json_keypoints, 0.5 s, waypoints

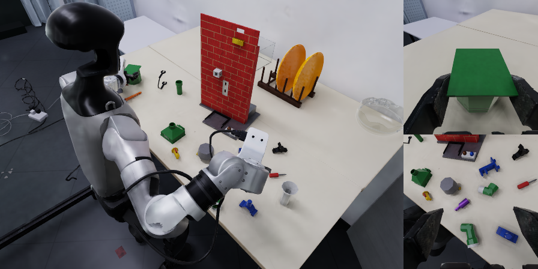R 217 -277 162, 49 54 -68, 54 -80 -25, 85. L 273 430 53, 78 57 -27, 59 -80 0, 62. Camera -118 -534 683, 44 54 -72, 77 -64 0
{"right": {"points": [157.1, -342.0, 243.8, 188.3, -234.6, 175.6, 244.7, -319.1, 149.1]}, "left": {"points": [179.6, 361.0, 85.5, 297.0, 396.8, 53.6, 248.3, 462.6, 53.3]}}

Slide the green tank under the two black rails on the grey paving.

{"right": {"points": [157.3, -342.1, 244.0, 188.5, -234.6, 175.9, 244.8, -319.1, 149.3]}, "left": {"points": [180.0, 360.9, 102.2, 285.3, 412.9, 70.1, 260.8, 446.1, 69.9]}}
